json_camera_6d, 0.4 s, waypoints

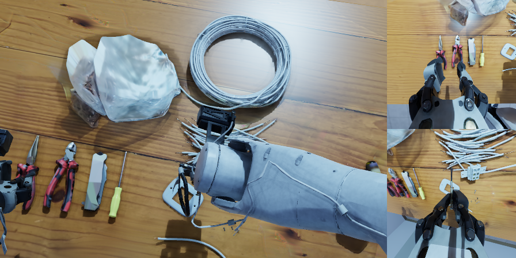R 18 93 944, -16 9 98, 96 24 13, 5. L -328 89 880, 9 -27 96, 99 15 -5, 31. Camera 1029, 0 -34 -94
{"right": {"position": [0.018, 0.093, 0.944], "rotation": [0.221, -0.967, 0.123, 0.962, 0.237, 0.134], "gripper": 0.005}, "left": {"position": [-0.328, 0.089, 0.880], "rotation": [0.132, -0.952, -0.277, 0.987, 0.151, -0.049], "gripper": 0.031}}

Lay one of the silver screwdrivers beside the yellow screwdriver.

{"right": {"position": [-0.111, 0.118, 0.979], "rotation": [0.222, -0.967, 0.127, 0.942, 0.247, 0.228], "gripper": 0.000}, "left": {"position": [-0.328, 0.089, 0.880], "rotation": [0.132, -0.952, -0.277, 0.987, 0.151, -0.049], "gripper": 0.031}}
